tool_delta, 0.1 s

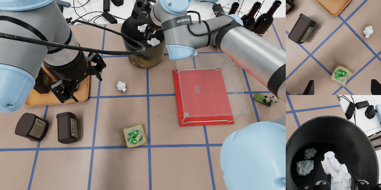R 2 586 587, -25 83 51, 38 -40 83, 31. L -176 468 239, 0 100 0, 69 0 73, 87. Camera 804, -3 91 42, 100 4 0

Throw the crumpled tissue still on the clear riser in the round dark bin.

R502500503500501500469 L500500500500500500501
